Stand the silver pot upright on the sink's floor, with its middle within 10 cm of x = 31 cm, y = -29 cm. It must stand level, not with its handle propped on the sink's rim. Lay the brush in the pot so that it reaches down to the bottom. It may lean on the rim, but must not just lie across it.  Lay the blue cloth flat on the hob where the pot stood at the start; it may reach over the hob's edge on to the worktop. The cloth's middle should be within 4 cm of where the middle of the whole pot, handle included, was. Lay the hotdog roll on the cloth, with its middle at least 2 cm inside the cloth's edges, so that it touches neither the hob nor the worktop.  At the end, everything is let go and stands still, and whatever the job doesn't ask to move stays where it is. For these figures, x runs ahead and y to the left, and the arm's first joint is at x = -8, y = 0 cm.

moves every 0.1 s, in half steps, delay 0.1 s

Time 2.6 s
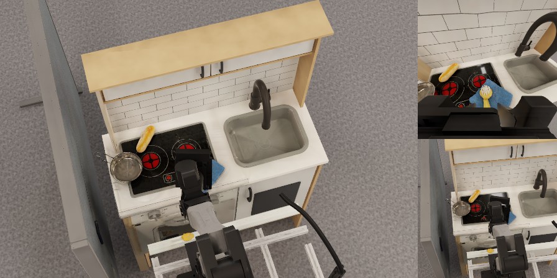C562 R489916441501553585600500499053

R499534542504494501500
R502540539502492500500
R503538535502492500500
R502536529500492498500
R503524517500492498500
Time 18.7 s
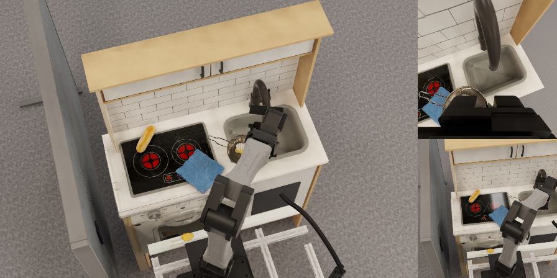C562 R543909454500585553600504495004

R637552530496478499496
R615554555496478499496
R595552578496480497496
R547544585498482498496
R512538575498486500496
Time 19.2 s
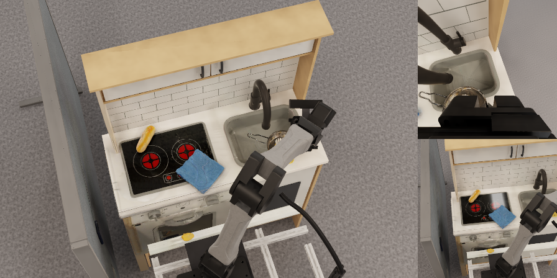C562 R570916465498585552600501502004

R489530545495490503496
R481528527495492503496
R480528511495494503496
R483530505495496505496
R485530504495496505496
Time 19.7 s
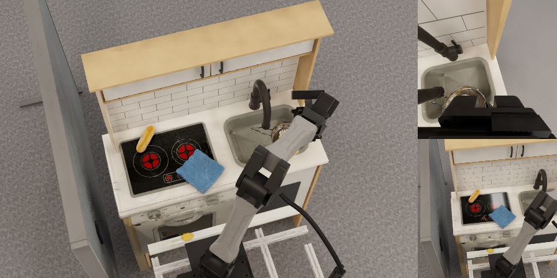C562 R570916470497585552600501505004

R485530504495496505496
R485526504495496503496
R487516504
R493506503
hold
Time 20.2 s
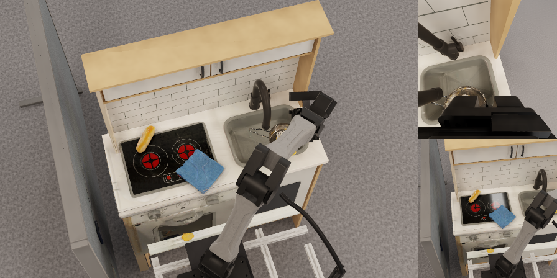C562 R568920471494586550600503507004

hold
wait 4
R487510516
R474518536
R464534549500500498496
R459540552
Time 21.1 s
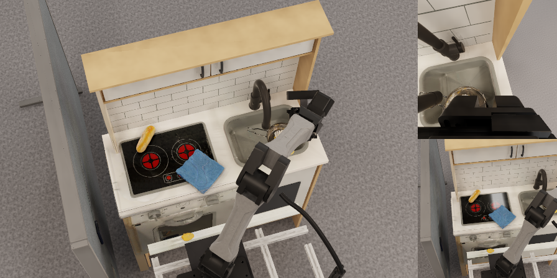C562 R565923475493586551600503509004

R469550540
R482560523496506497496
R490570511494508497496
R488580500492506497496
R481578491492506499496
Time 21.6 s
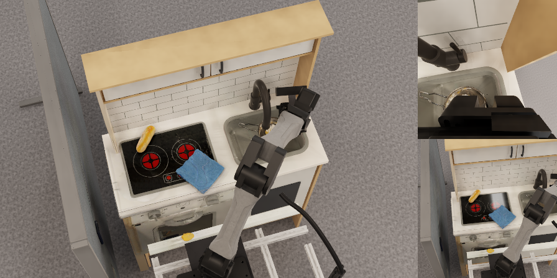C562 R562933484496584554600499510004

R476576484490506500496
R479556480489506502496
R485534481491506503496
R491520482492504501496
R494516485494504501496
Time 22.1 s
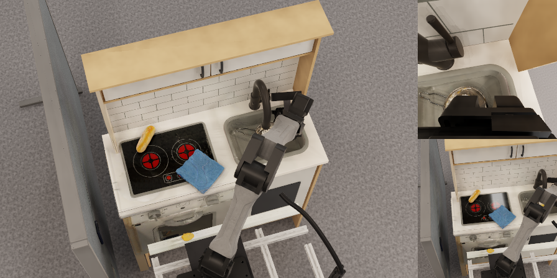C562 R560940484496585552600499510004

R492516485494504501496
R492516485494504501496
R492514485494504501496
R495508491
R497502495
R498500498
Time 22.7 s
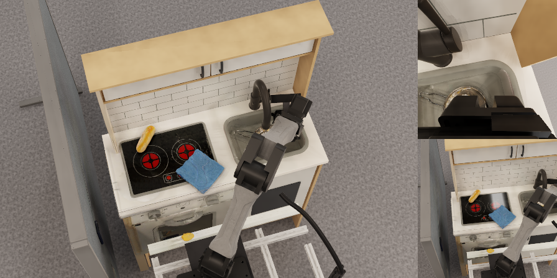C562 R559942482496587550600500508004

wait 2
R500496502
hold
R500496502502500500515
R502496502502500500515
R500496502500500500514
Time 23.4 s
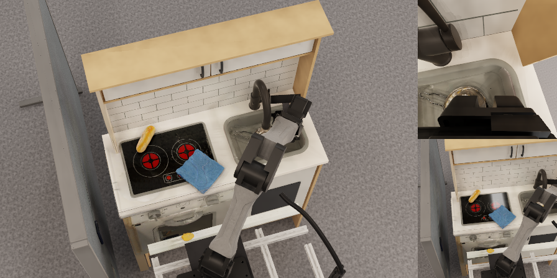C562 R559943481496587550600500507022

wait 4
R505476507505500497500
R510456514509500495500
R516434513513500494500
R522412512515500492500
R538386476513500494500
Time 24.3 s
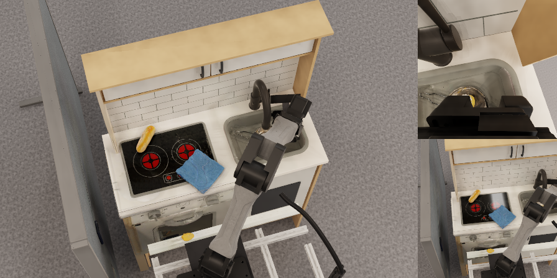C562 R559940482497586550600500507018

R550374439509498495500
R536378398505498497500
R518390375502500498500
R454416383504500501500
R408436406508502503500
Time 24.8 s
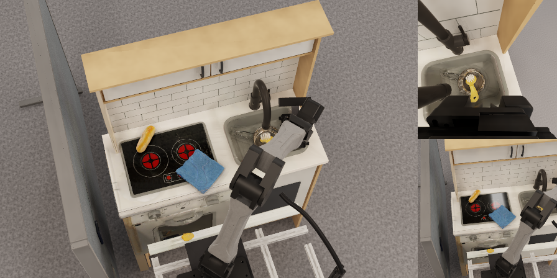C562 R560920462497587549600500505018

R369462447513506506500
R347478482515510506500
R335494496515514508500
R339502493511522510500
R347502492510526512500
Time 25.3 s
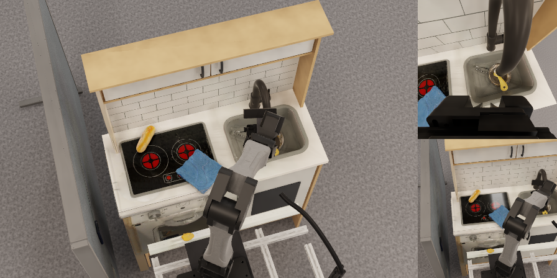C562 R528917456495582557600502506018

R351500494511530510500
R354498499513532510500
R356496503513534510500
R361494510513536510500
R364492515515536508500
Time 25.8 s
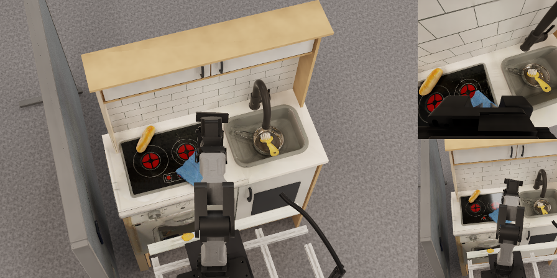C562 R492918457495577563600508499018

R365490523515536508500
R365492533513536508500
R371484548517536509500
R373470559521534509500
R405470552517530509500
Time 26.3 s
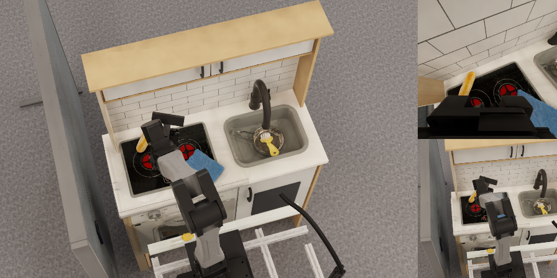C562 R460918460500573568598512488018

R430474546515526506500
R468480533512520504500
R488486526508514503500
R499488520506510501500
R499490520504506501500
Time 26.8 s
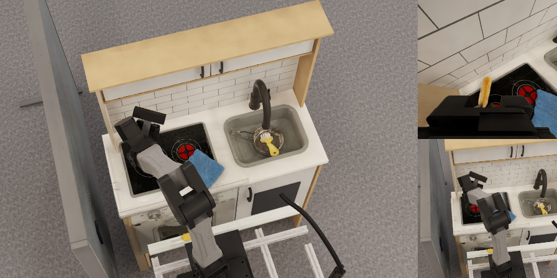C562 R452916463504570572597515479018

R497490518
R497490518
R498492514
R501496508
R503500505
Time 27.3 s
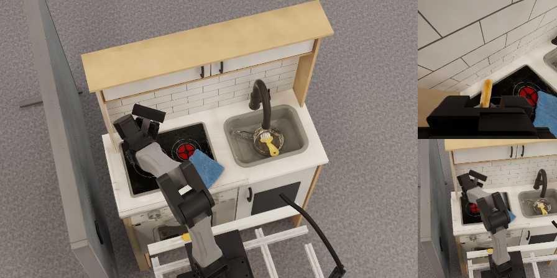C562 R451915465505568573596516478018

hold
hold
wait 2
R498514512502500502540
R497530522503502505540
R497542532503504505527
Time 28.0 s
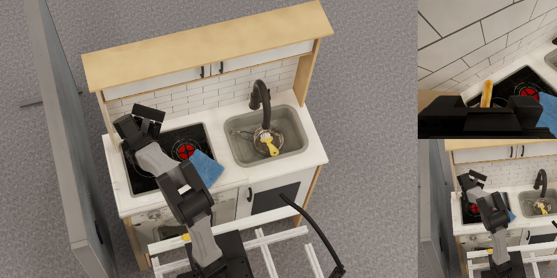C562 R450916467505567574596517478054

R505550533501504504505
R507546532501504506500
R507536530503504507500
R503522519501502506500
R501512508
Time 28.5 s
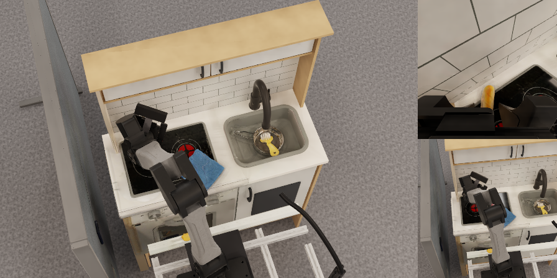C562 R451925472506566575595519476059

R499502504
R497500504
R497500504
R497500504
hold
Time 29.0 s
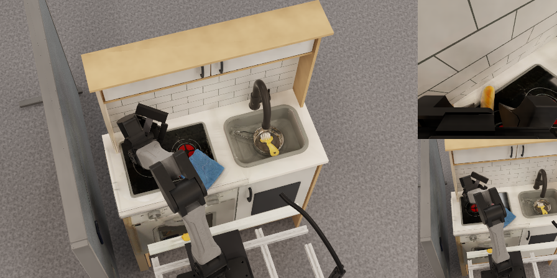C562 R450925473505566575595520476059

hold
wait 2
R500502500500500500495
R500502500500500500495
R502502498500500500490
R502500498500500498490
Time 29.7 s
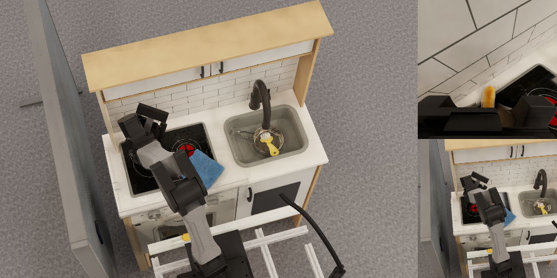C562 R450925473504566575595522476048

R504502499500500498490
R504502499500500498490
R504502499500500498490
R505502497498500498490
R505502497498500498495
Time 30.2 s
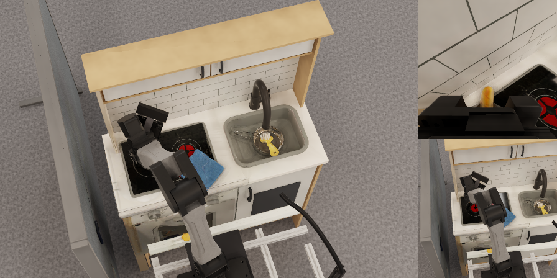C562 R450925473504566575595522476029

R505502497500500498490
R505502497500500498490
R505502497500500498495
R505502497498500498490
R503502496498500498495
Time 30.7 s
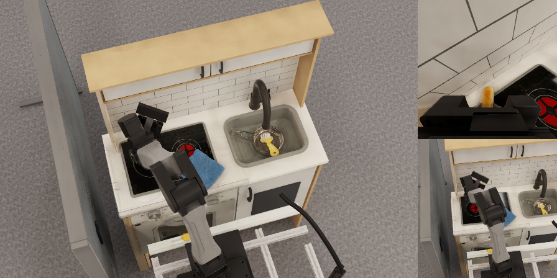C562 R450925473504566575595522476026

R503502496500500498495
R513472496506492499495
R521442493512484502505
R553442472511462496500
R573444459511440494500
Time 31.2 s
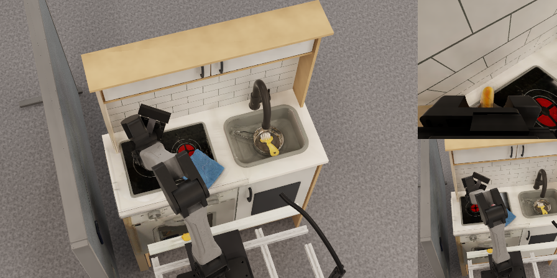C562 R455923472501564577596521481026

R584460445508424489500
R581476434503412484500
R572482428503404482500
R564478429506400485500
R560478431508398487500
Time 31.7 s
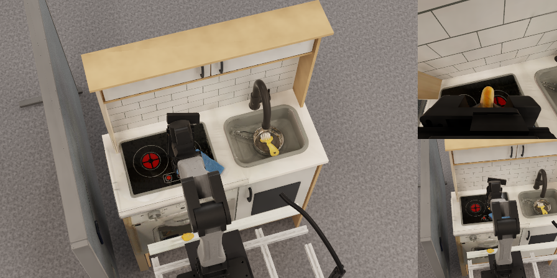C562 R480920461476566571597513521026

R557480434512398488500
R543492446516404490500
R529500458519410493500
R512504476521424495500
R508510491521436497500
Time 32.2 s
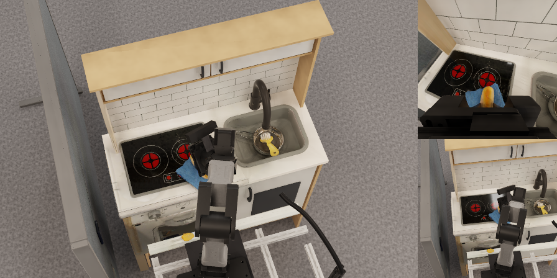C562 R494923448450571549576510564026

R499500508518456499500
R496496512514472500500
R496494512508484499500
R498496512506492499500
R498496512504494499500
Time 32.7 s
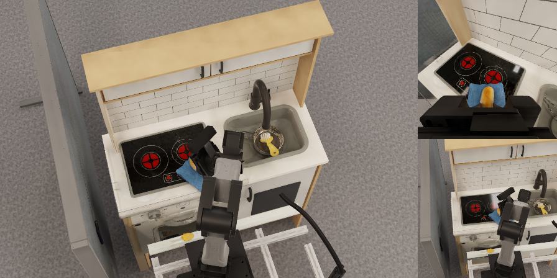C562 R494924447441568544563505577026

R498496512
R500496510
R499496506
R499496504
R499496504
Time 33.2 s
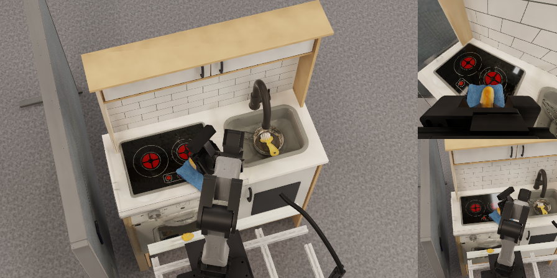C562 R494924448440567544562504579026

R499496504
R500496502
hold
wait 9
R500498502500502500527
R500498500500502500527
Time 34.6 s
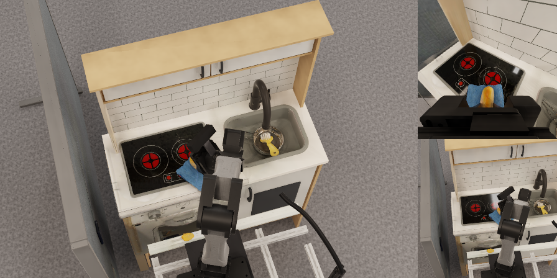C562 R494924449440567544562504579035

R500498500500502502517
hold
hold
hold
hold
